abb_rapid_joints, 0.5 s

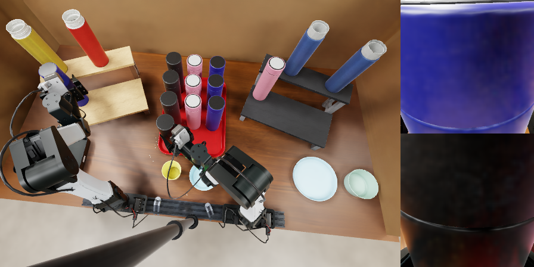R joints 50 111 27 80 -1 -1, 278 93 142, 62 78 -8, 79 -62 0, 64. L joints 35 100 42 54 -1 2, 407 518 211, 82 56 -8, 56 -83 -1, 93. Camera 16 -48 866, 34 2 -94, 10 -99 2
T_ROB_R: MoveAbsJ [49.7,111.0,26.7,79.8,-1.2,-1.1], vmax, fine, tool0;
T_ROB_R: g_MoveTo 64.5;
T_ROB_L: MoveAbsJ [34.5,100.4,41.5,53.8,-1.5,2.0], vmax, fine, tool0;
T_ROB_L: g_MoveTo 93.0;

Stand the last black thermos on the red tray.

T_ROB_R: MoveAbsJ [49.7,111.0,26.7,79.9,-1.3,-1.2], vmax, fine, tool0;
T_ROB_R: g_MoveTo 92.5;
T_ROB_L: MoveAbsJ [34.5,100.4,41.5,53.8,-1.4,2.0], vmax, fine, tool0;
T_ROB_L: g_MoveTo 31.1;
